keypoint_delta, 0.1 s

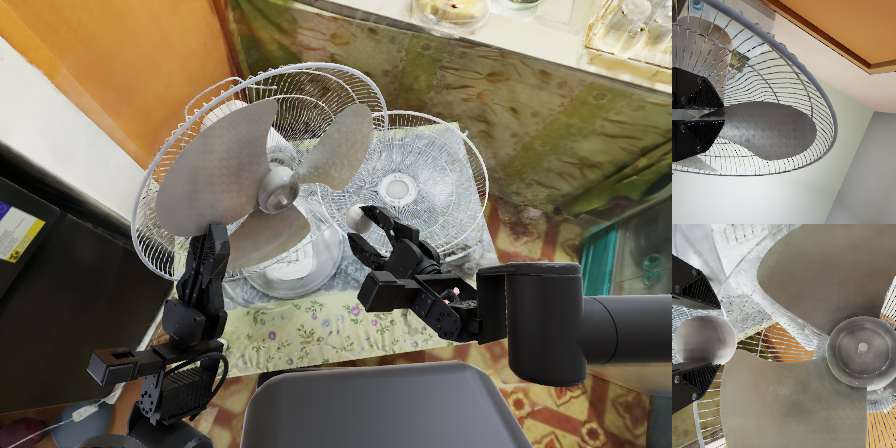R 45 601 230, -52 49 70, 35 -63 69, 47. L -173 492 173, 24 -42 87, 80 -42 -42, 11. Camera 898, 0 94 35, 100 0 0

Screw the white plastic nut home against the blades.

R488494493500482514492499492 L500500500491504505509495496
